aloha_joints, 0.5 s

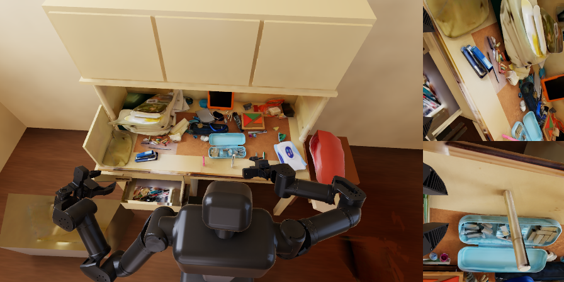R joints 101 -113 -82 -141 -6 55 23, 456 -158 72, 59 29 -75, 75 13 65, 35. L joints 25 35 74 -123 3 49 -97, 265 541 210, 70 -40 -59, -51 -86 -2, 94. Camera -194 37 1278, 54 3 -84, 6 -100 1
[0.438, 0.605, 1.294, -2.153, 0.052, 0.852, -1.699, 1.00, 1.762, -1.966, -1.437, -2.456, -0.103, 0.956, 0.393, 0.37]

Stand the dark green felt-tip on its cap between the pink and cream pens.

[0.438, 0.605, 1.294, -2.153, 0.052, 0.852, -1.699, 1.00, 1.389, -2.054, -1.234, -1.992, 0.196, 0.108, 1.028, 0.39]
